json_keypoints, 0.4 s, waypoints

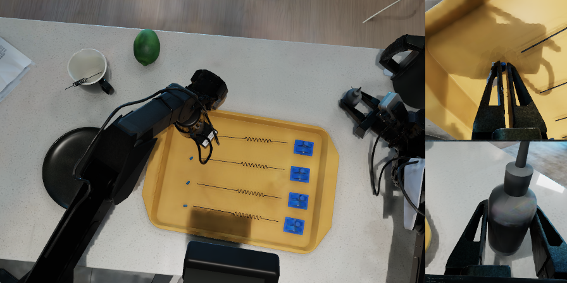R 584 -224 59, 58 80 -17, 81 -59 0, 34. L 452 116 21, 9 -6 -99, -48 -88 0, 4. Camera 144 24 1118, 26 4 -96, 17 -99 0
{"right": {"points": [515.0, -320.2, 79.7, 562.3, -208.6, 59.0, 606.0, -240.1, 59.0]}, "left": {"points": [440.9, 122.7, 140.8, 446.4, 105.3, 21.5, 458.0, 126.7, 21.4]}}

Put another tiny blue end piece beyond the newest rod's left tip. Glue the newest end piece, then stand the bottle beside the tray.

{"right": {"points": [515.1, -320.2, 79.8, 567.0, -211.9, 59.1, 601.4, -236.8, 59.1]}, "left": {"points": [440.3, 122.0, 136.8, 444.1, 99.9, 17.6, 461.2, 131.6, 17.7]}}
